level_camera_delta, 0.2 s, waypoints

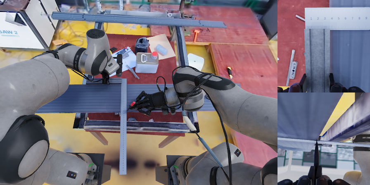R 1 728 280, -93 34 -17, 20 5 -98, 8. L -145 777 464, 0 100 0, 3 0 -100, 37. Camera 1014, 4 89 45, 100 -5 0

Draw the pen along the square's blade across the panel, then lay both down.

R500501490500500500492 L500500500500500500464
